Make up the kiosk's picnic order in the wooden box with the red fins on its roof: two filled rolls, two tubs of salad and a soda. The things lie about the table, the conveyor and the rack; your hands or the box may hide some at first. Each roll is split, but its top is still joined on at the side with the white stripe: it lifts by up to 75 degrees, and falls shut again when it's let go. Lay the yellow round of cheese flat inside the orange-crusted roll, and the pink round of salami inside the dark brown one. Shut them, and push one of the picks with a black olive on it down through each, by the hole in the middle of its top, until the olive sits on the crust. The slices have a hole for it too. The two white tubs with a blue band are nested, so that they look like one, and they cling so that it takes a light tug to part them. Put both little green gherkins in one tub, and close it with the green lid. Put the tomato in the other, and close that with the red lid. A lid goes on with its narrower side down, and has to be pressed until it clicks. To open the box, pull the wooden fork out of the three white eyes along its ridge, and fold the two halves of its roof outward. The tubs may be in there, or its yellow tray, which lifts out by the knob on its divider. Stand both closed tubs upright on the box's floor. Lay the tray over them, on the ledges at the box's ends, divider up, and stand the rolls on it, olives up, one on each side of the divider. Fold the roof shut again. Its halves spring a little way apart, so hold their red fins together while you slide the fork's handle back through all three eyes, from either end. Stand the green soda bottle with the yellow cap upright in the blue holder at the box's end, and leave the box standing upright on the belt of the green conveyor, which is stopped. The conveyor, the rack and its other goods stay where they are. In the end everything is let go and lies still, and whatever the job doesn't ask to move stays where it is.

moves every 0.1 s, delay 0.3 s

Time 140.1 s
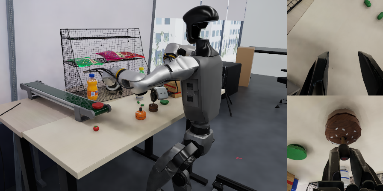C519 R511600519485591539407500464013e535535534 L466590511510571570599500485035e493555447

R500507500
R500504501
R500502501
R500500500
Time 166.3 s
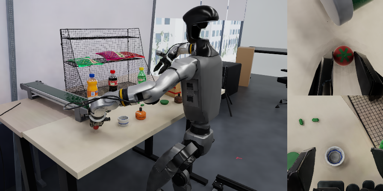C519 R516575576434571474463500593070e586537563 L448607460477577559593500536024e503558432

L534482521486508496490
L540486524481510495490
L543486526479511495490
L544490523477510494490
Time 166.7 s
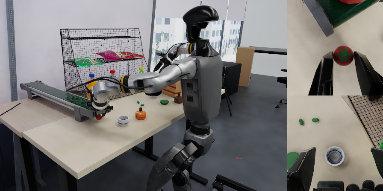C519 R516575576434571474463500593070e586537563 L453597462480583553594502533024e505549428

L541494516479508494490
L539502507479505493490
L529516498483502494490
L519524498488502496490
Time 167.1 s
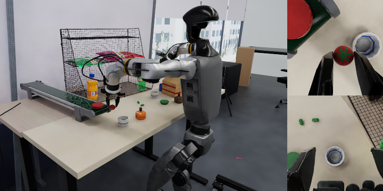C519 R516575576434571474463500593070e586537563 L466590473490593535598504517024e503540430

L509529495492500498490
L501526498497500501490
L497516498
L497507499
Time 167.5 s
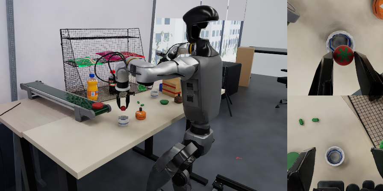C519 R516575576434571474463500593070e586537563 L476595475499598520599499511024e500543433

L495499501
L497499500
L497499501
L497499501
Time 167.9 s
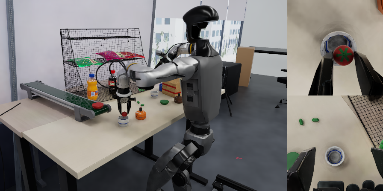C519 R516575576434571474463500593070e586537563 L477600475499598518599499511024e499546434

L497499500
L498499500
hold
hold
hold
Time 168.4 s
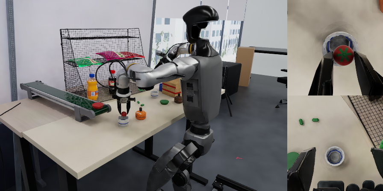C519 R516575576434571474463500593070e586537563 L477600475498598518599500511024e499547434

hold
L499508499
L498516499
L498519499
L499517499
L499510500
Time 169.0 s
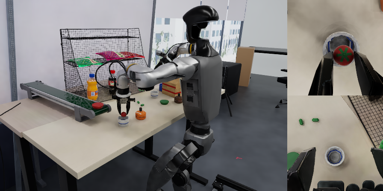C519 R516575576434571474463500593070e586537563 L476602475498598518599500511024e499547434

L500505500
hold
hold
hold
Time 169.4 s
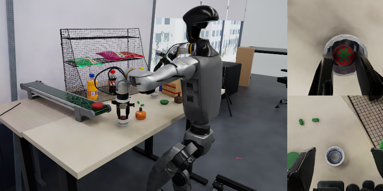C519 R516575576434571474463500593070e586537563 L476607475498598518599500512024e499550434

hold
R496505491501498498467 L501501500499500500514
R492510483503496496467 L501501500499500500506
R485518468505492492480
R481523459508490489500
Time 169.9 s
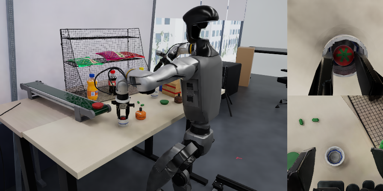C519 R516575576434571474463500593064e585537563 L476607475498598518599500512024e499550434

R479529452510488485500 L501492499
R479532451512487483500 L501483499
R479533451512487483500 L501472502501501499500
R479532453512488484500 L499465506503501499500
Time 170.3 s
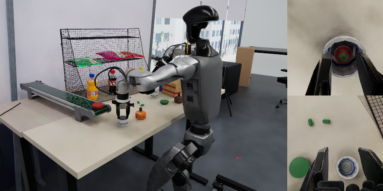C519 R509581563444577471454500589038e579538564 L476607475497598518599501512027e499550434

R482529463511491487500 L497471516507503499500
R484526472510494489500 L496479524511504499500
R490525487508497493500 L492487535517507499500
R493525494506498497500 L488489543521509499500
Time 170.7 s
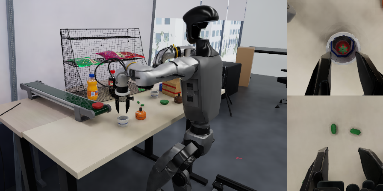C519 R502593542466589471438502578038e561541561 L475598476497598518599501511028e499546435

R497516504504500500500e496513497 L484488551526511500500
R498507504e499509499 L482487553528511501500
R497499504 L484489550526511500500
R497497503 L484486547525509501500
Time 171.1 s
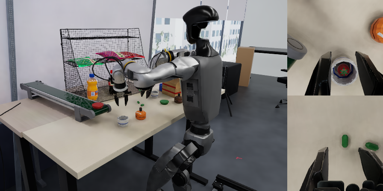C519 R499602535475594475434503575038e551544556 L473594488502593537600497502028e497548437

R499499502 L486487537519507502500
R499499502 L489490530515506501500
L492491518509504502500
L496493508505502501500
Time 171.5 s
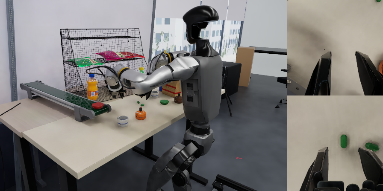C519 R498603535475594476434502575038e551546556 L468592505508577563599497490028e494555444

L499494503
L500494503
L500494503
L500494503
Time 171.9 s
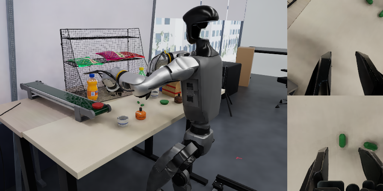C519 R498603536474594477434501575038e551546556 L465591510510572569599499487028e493558447

L500494503
L500495502
L500497501
L500498501
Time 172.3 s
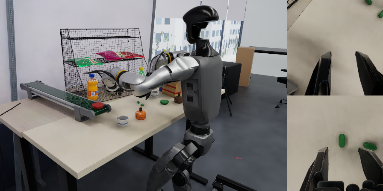C519 R498603536474594477434500575038e551546556 L465591510510571569599500486028e493558448

hold
hold
hold
hold
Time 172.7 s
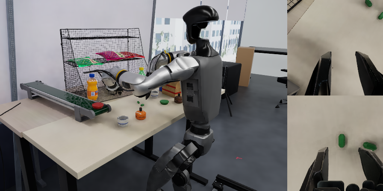C519 R498603536474594477434500575038e551546556 L465590511510571570599500486028e493558448

R499508499
R497515497
R495522496
R495525498
R496522498
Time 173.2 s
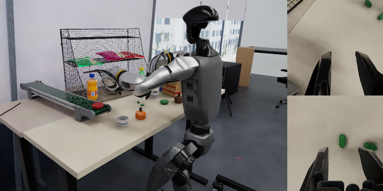C519 R498604535475594477434501575038e551547555 L465590511510571570599500486028e493558448

R497517500
R499510500
R500506500
R501503499
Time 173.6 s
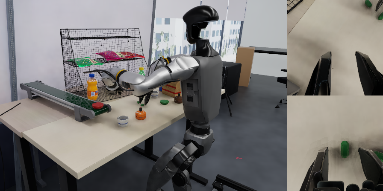C519 R496611534475594477434501575038e549551553 L465590511510571570599500486028e493558448

R501503499
R501503498
R501503499
R501502499
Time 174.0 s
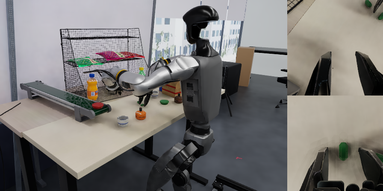C519 R496612534474594477434500575038e549552553 L465590511510571570599500486028e493558448

hold
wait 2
R501501500500500500463
R501501500500500500463
R501501501501500499477
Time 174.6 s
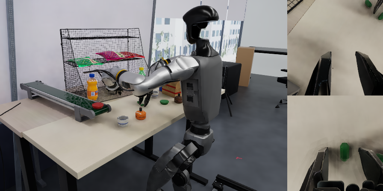C519 R496613534474594477434500575038e549552553 L465590511510571570599500486028e493558448

R501501501500500499491
R501501501500500499491
R501500500500500499491
R501490500
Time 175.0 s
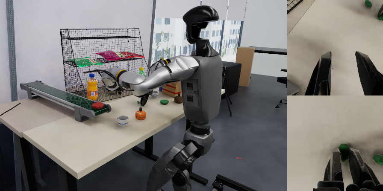C519 R496613534474594477434500575010e549552553 L465590511510571570599500486028e493558448

R501479500
R501466501
R500458501498501501491
R506465510498506501491
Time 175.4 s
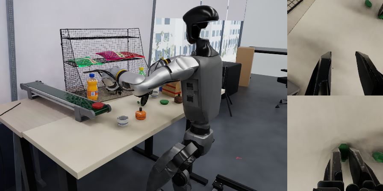C519 R496612535475594479434500575010e549551553 L465590511510571570599500486028e493558448

R512474520497511501491
R519480535497518502491
R522482545497523502491
R525484549497527502491
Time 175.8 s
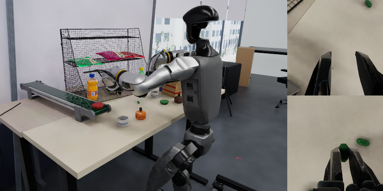C519 R498601540474595481438499579010e552545556 L465590511510571570599500486028e493558448

R523484548497527502491
R520485541498522502492
R516487536498518502491
R511500526498513502492e512506503
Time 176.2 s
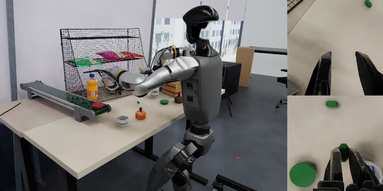C519 R508595561469595491469499595010e563542562 L465590511510571570599500486028e493558448

R507511519498510502491e509513502
R501519510499505502491
R496519507501502503491
R494511503501500504491
